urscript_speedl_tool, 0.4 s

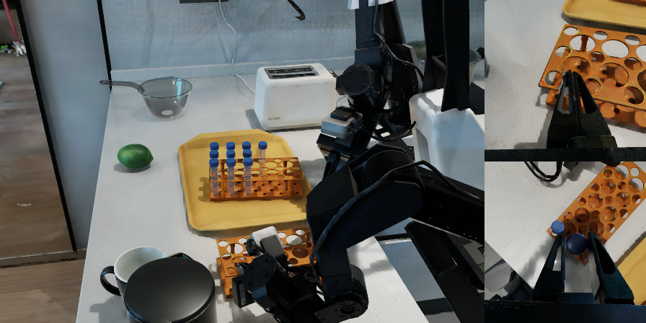R 160 478 712, -41 74 -53, -79 -1 61, 20. L 1 591 629, -46 29 84, 88 4 47, 0. Camera 658, 0 51 86, 100 0 0

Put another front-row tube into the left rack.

speedl(in_tool([-0.003, -0.004, 0.003, 0.00, 0.00, 0.00]), a=5) # right
rq_move(232) # right
speedl(in_tool([-0.001, 0.000, 0.000, 0.01, 0.01, -0.01]), a=5) # left
rq_move(255) # left
